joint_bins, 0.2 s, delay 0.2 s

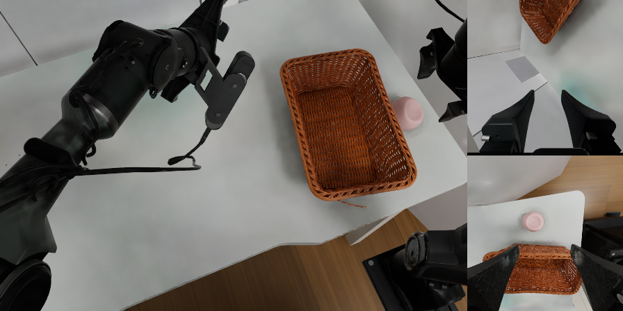R joints -32 96 -64 -1 64 67, 246 -463 150, 0 1 -100, -99 13 0, 84. L joints -47 120 -108 3 39 101, 413 -109 244, 52 -45 -72, -36 65 -67, 50. Camera 18 2 760, 37 -14 -92, -36 -93 0

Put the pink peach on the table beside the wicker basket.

done
